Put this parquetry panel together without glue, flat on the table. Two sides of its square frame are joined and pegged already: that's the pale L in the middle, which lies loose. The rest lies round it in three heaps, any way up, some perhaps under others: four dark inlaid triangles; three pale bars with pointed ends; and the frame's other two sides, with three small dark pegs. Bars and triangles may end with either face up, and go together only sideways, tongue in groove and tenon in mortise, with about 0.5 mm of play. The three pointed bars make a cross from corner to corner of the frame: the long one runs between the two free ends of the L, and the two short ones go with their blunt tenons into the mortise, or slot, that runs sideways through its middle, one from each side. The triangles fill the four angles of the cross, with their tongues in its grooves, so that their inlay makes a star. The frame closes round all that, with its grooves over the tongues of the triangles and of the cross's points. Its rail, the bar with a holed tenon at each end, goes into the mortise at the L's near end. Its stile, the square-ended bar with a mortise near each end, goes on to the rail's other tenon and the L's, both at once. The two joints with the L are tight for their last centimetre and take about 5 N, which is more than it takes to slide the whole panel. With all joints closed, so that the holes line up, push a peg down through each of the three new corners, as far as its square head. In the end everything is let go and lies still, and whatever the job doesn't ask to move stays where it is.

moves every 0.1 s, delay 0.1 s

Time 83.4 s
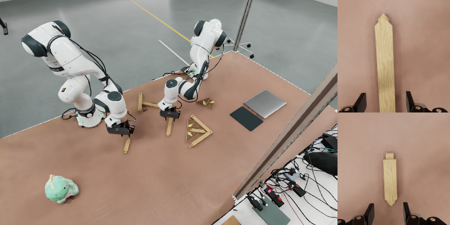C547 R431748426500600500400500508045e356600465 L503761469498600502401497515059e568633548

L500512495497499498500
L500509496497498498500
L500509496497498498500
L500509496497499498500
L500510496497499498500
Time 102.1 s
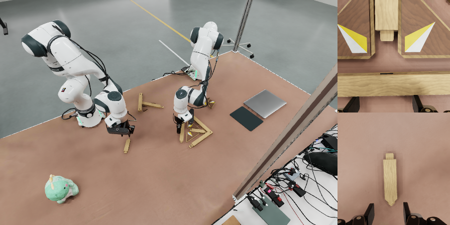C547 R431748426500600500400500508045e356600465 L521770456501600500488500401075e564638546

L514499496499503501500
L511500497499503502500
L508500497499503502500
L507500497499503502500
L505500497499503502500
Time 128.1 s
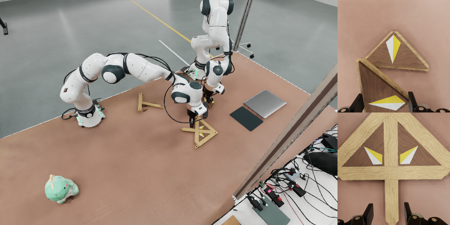C547 R542746451506600500490501400048e424639467 L574752516495598519529520406064e580604586

R439446457499482487500 L448475440488486507490
R423462447500478483500 L442491432488485508490
R410473446503475481500 L440500426488484508490
R409479452505476481500 L440506422488483508490
R424483468504482485500 L455507443492488507490
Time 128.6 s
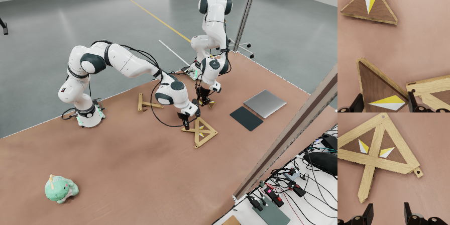C547 R525733430527596506520501402048e408620461 L557744492488599501545507411064e578605585

R432484472504484486500 L456506442491488507490
R450485485503488489500 L469504460494491505490
R451485481504486488500 L466510455492490505490
R458487484504489490500 L474508469494493504490
R450486474506485487500 L469516460493491504490
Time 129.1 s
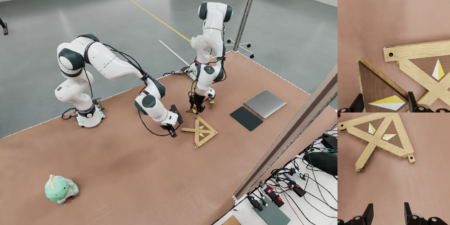C547 R508730417539590517540500408048e393612454 L545747476484598491555502416064e576610573

R457486482505489490500 L478513470495493503490
R453484478507487489500 L481527473495494502490
R450482476508485488500 L486540477496496501490
R456483481508486489500 L491541483496497500490
R463484483507490491500 L493538487497498500490
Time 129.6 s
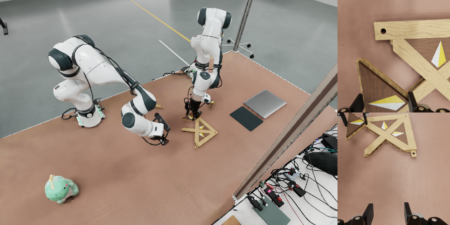C547 R493728404546583533558501418048e387610450 L539757469482597486561500420064e575616564

R478486494504495494500 L495523490
R491488504503498496500 L497509492
R498489510502499497500 L498499493
R499490511502500498500 L498495494
R498491510 L498495496
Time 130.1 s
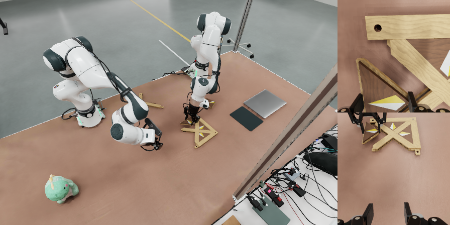C547 R488727401547580537562500422048e384610447 L538764467482597486561500421064e574621558

R498491509 L498495497
R496492507 L499496498
R495493505 L500497500
R493496504 L501497501
R494499503 L501497501
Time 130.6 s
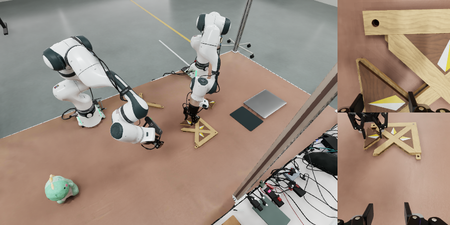C547 R488725402548579538562501421048e383609448 L538764466483597484561498421064e573621558

R496501502 L501498502
R499502501 L501498502
R501502499 L501499503
R502501498 L501500503
R502501498 L500500504
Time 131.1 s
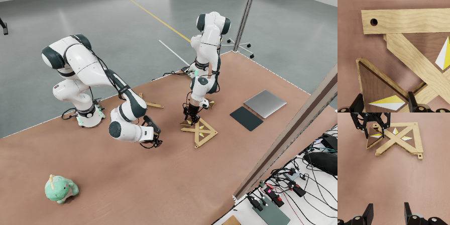C547 R487725403548579539561501421048e382608449 L538763465483597484561498421064e573621558

R502501498 L500500503
R502501498 L500500502
R502501498
R502501498
R502501498
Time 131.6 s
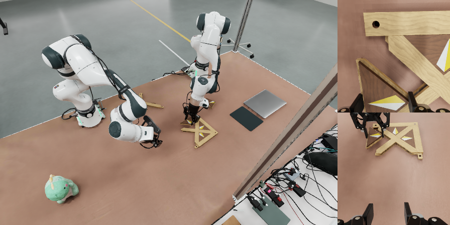C547 R487724403548579538561501421048e382608449 L538763466483597484561498421064e573621559

R502501498
R502501498
R502501498
R502501498
R502501498
R501501499
R501502499
R501502499
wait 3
L499505501
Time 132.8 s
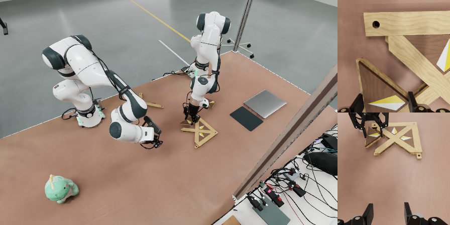C547 R488725403548579538561501421048e383609449 L538763466483597484561498421064e573621559

L499509501501500501490
L499512501
L498513501
L498515499
L498516498
L498517497
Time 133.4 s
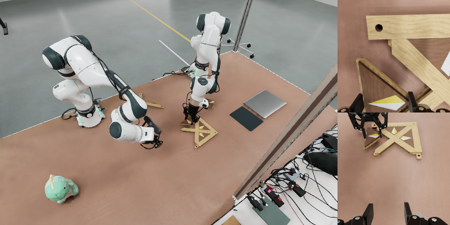C547 R488725403548579538561501421048e383609449 L538765468483597485561499421064e573622558

L498515495
L498512495
L498509494
L498507494
L498506493
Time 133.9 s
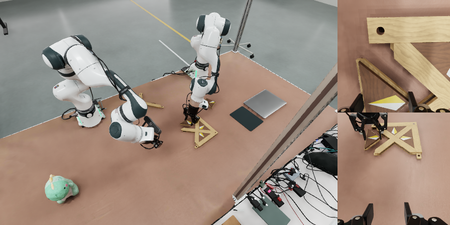C547 R488725403548579538561501421048e383609449 L538767468483597486562499421064e573623557

L498506493
L498506494
L498505495
L498503496
L499501497
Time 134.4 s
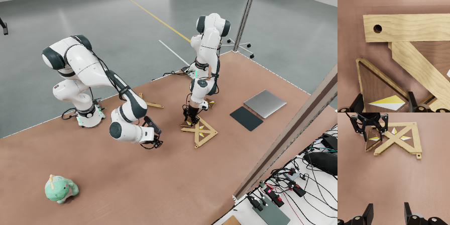C547 R488725403548579538561501421048e383609449 L538769467482597485562499422064e573624556

hold
hold
hold
hold
hold
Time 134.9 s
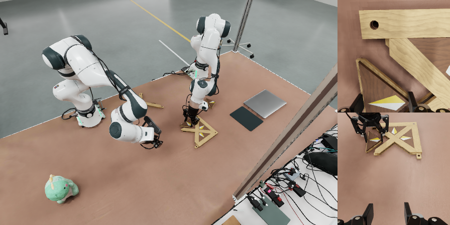C547 R488725403548579538561501421048e383609449 L538769466482597484562499421064e573624555

L500500502
L500500502
L500500502
L500500502
L500500502
L500500502
L500500502
L500500502
L500500502
L500500502
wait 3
L500498501501500500514
L500498501501500500511
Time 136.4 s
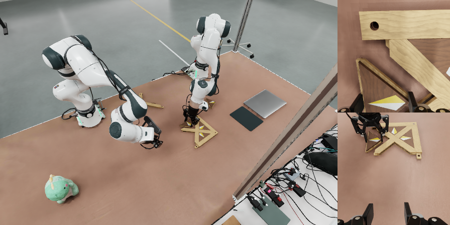C547 R488725403548579538561501421048e383609449 L538769466482597485562499421064e573624555

L500497501501500500511
L500496500500500500507
L500487499
L500479498
L501461499
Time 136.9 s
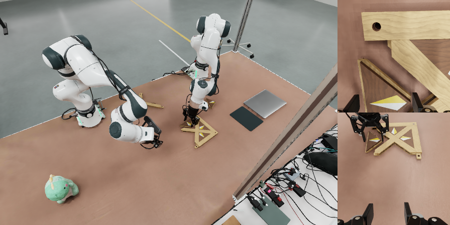C547 R488725403548579538561501421048e383609449 L537768467482597485561500421075e574623557

L502447501500501500500
L510437510500508499500
L517432520501515499500
L532446537501529497500
L543462550501539495500
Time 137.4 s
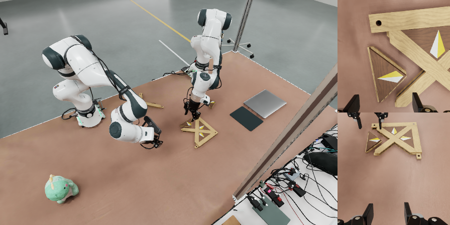C547 R488725403548579538561501421048e383609449 L539748470480597490549501413075e576614567

L550481559500546494500
L551492562500548493500
L549497563499550493500
L548497562498550493500
L548495561497551493500
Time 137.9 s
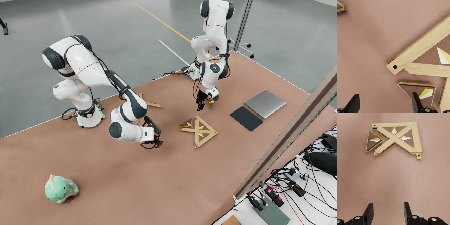C547 R487725403548579538561501421048e383609449 L557745491483599503485500401075e579606582

L550494560496551492500
L551493560495552492500
L553492560494552491500
L556492560493552491500
L557491558491552492500
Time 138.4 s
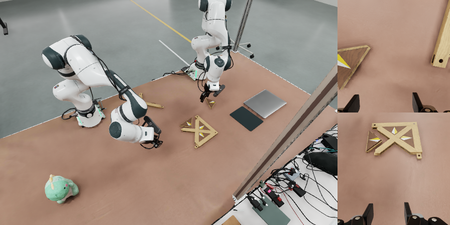C547 R487725403548579538561501421048e383609449 L573746514491599508426498433075e578601597

L552495551491547493500
L546498545491542493500
L531505528493528494500
L518510513494516495500
L508508501496508496500
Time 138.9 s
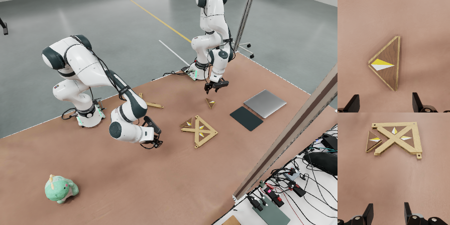C547 R487725403548579538561501421048e383609449 L588748531496600503404497474075e575599612

L504504495497505496500
L503501492497503497500
L503500491498503497500
L503500492498502498500
L503500492498502498500
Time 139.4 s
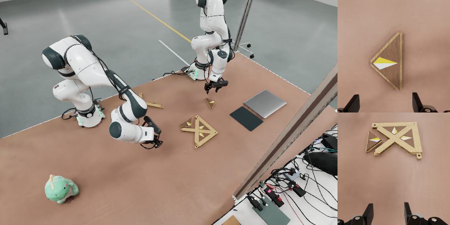C547 R487725403548579538561501421048e383609449 L588748531498600502403498477075e575599612

L502500493
L501501496
L501501497
hold
hold
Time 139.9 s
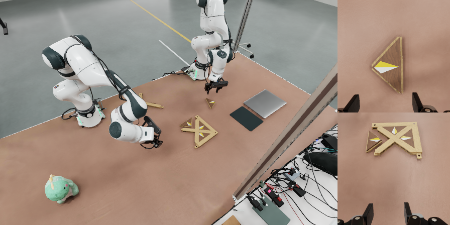C547 R487725403548579538561501421048e383609449 L589749530499600500402499479075e576599612

hold
L500499498
hold
hold
hold
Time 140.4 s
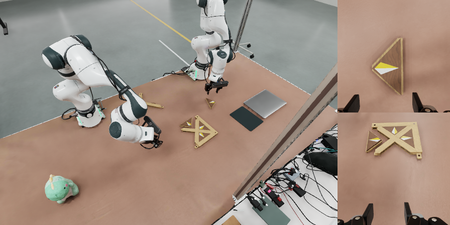C547 R487725403548579538561501421048e383609449 L589749529499600500402499478075e576599611

hold
hold
L502508494500500499510
L504516486500500499510
L505528482499500499510
L505537481
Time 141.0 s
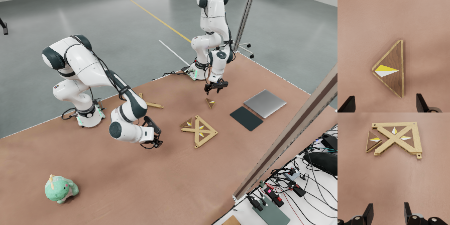C547 R487725403548579538561501421048e383609449 L589751527501600499402501478085e578600606

L505533486
L505531492
L505527495
L505517497
L504515498
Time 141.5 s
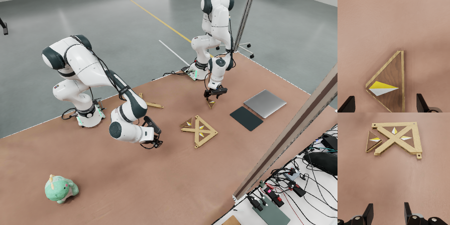C547 R487725403548579538561501421048e383609449 L590762524500600500402500478085e583603591

L504512499
L504509499
L504509499
L504509499
L504509499
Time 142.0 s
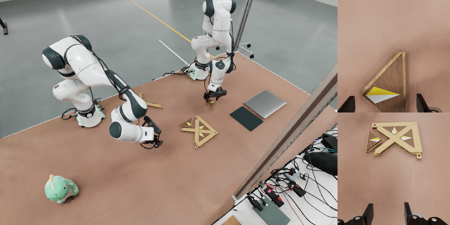C547 R487725403548579538561501421048e383609449 L590767524501600500402501478085e585605585

L503510500
L502510500
L501509499
L501506499
L500503498
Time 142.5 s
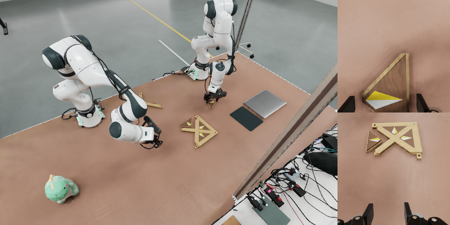C547 R487725403548579538561501421048e383609449 L591770524500600500402500478085e586606582

hold
hold
hold
hold
hold
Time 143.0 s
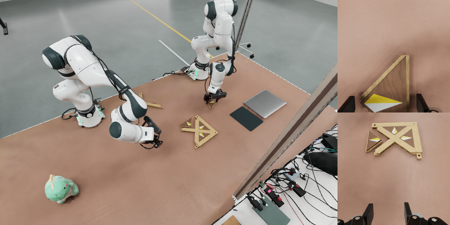C547 R487725403548579538561501421048e383609449 L591771523500600500402500478085e587607581

L500499501499500500460
L500499502500500500460
L500499502500500500460
L500500503500500500460
L500499503500500500460
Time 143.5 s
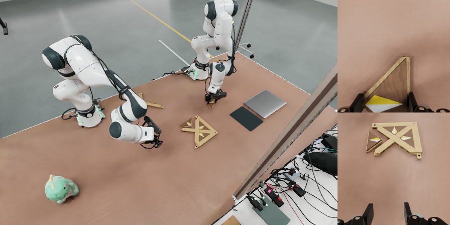C547 R487725403548579538561501421048e383609449 L591770523500600499402500478065e587607581

L500499503500500500460
L500487503500500500460
L500474503
L499454501
L500437500
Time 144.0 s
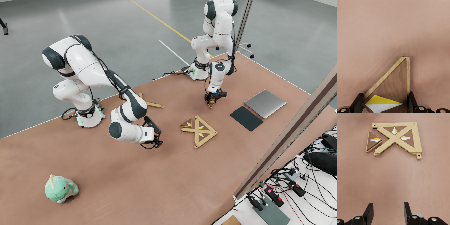C547 R487725403548579538561501421048e383609449 L590768523500600500403500477065e585605585

L493427489500499500490
L486425479499497500490
L471442459499495500490
L458461442499492501490
L447481429501490502490
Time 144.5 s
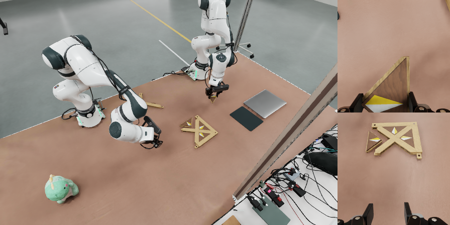C547 R487725403548579538561501421048e383609449 L586745514503600498404502472065e578601599

L443496422502489503490
L445505417503489503490
L447510414504489503490
L448511413504489503490
L448510412504489503490
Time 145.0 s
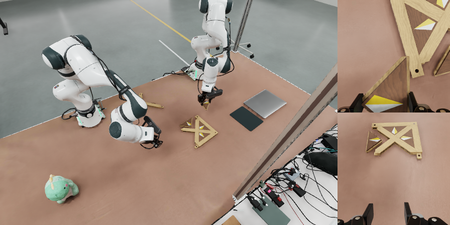C547 R487725403548579538561501421048e383609449 L566742487502600497409501459065e578606584

L447507413504489502490
L447505413503489502490
L448505413503490502490
L450506413503490501490
L455520420503490501490
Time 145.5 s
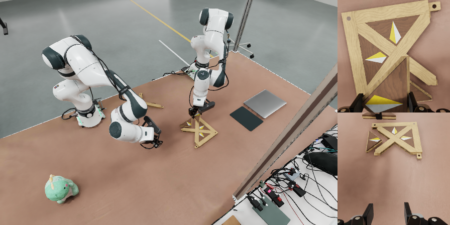C547 R487725403548579538561501421048e383609449 L546743459501600499416500446065e576620561

L459533425503491501490
L470550443502493501490
L479560458502495501490
L489554474502497501490
L495541483
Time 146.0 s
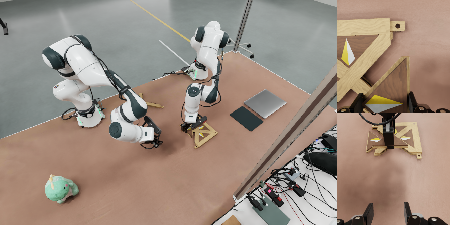C547 R487725403548579538561501421048e383609449 L535759441501600501420501440065e571638545

L498520487
L499505489
L498497491
L498495492
L498497494
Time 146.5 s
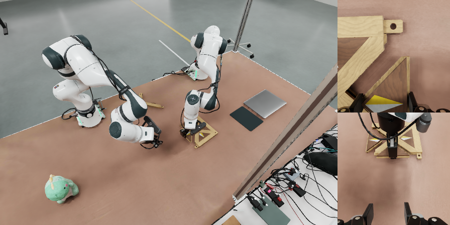C547 R487725403548579538561501421048e383609449 L535765439501600501421501439065e570645541

L498498496
L498499497
L499501499
L499502499
L499502500
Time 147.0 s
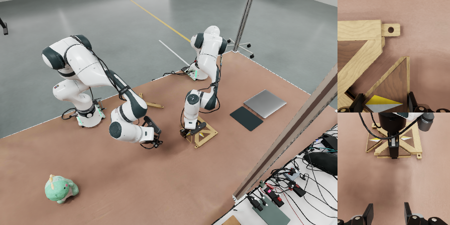C547 R487725403548579538561501421048e383609449 L535764438501600500421501439065e570646541

L498502500
L498501500
hold
hold
hold
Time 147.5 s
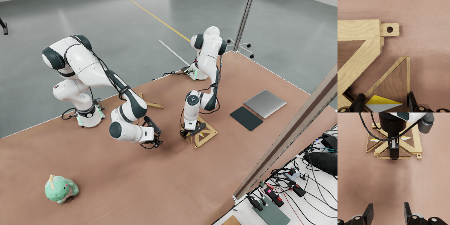C547 R487725403548579538561501421048e383609449 L535764438500600501421501439065e570647540

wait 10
L501504500
L501507499499501501490
L501508499
L500511499
L500512499
L499513499
L499513499
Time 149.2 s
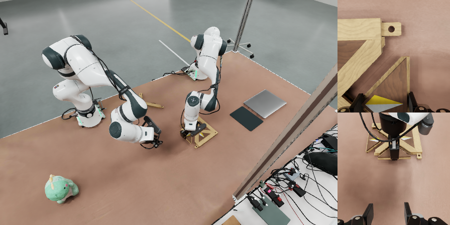C547 R487725403548579538561501421048e383609449 L535767438500600501421501439065e570648540

L500512500
L500509499
L500506499
L500504499
L500503499
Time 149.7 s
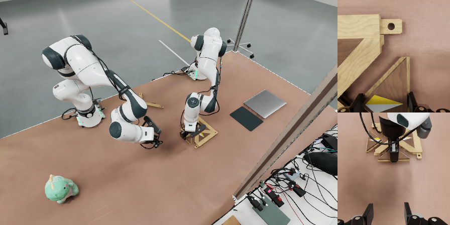C547 R487725403548579538561501421048e383609449 L535769439500600502421501439065e570649539

L500503499
L501503499
L501503499
L502502500
hold
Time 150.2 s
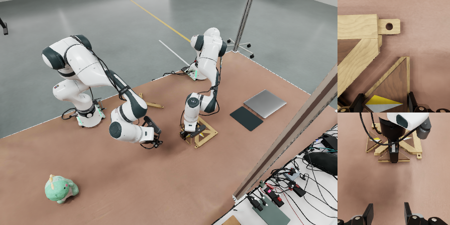C547 R487725403548579538561501421048e383609449 L535770438499600500421499439065e570649539

hold
hold
hold
R500500500500500499508 L501499501500500499514
R500500500500500499508 L501498501500500499511
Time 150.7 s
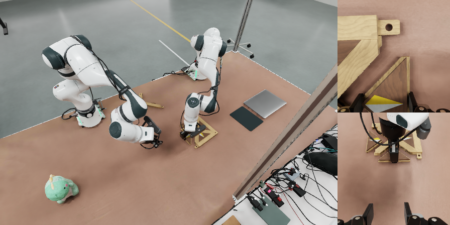C547 R487725403548579538561501421048e383609449 L535770438499600500420499440065e570649539

R500500500500500499508 L501497501500500499511
L500496501500500500507
L500485501
L500475501
L500456501
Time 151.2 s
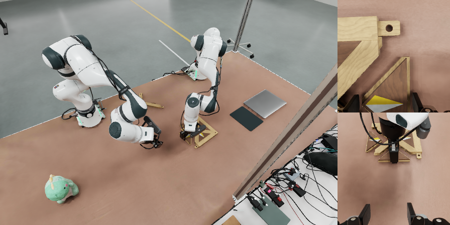C547 R487725403548579538561501421056e383609449 L535769437500600499420499440075e570647540

L500441503
R506501513499506501500 L501431507
R511502524498511502500 L501426510502501500500
R522503547496523506500 L513436523502513500500
R529502567494531509500 L525447535503524501500
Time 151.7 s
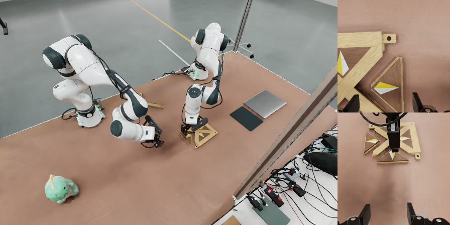C547 R491727406550580533554501416056e383608452 L536746436501600497418499443075e573637545

R530500580494536511500 L541472550501537500500
R519496564496527507500 L535488544501528500500
R512497552496524507500 L541501550499533500500
R506497531497520506500 L526503537499523500500
R505499525498522506500 L532500541493531499500
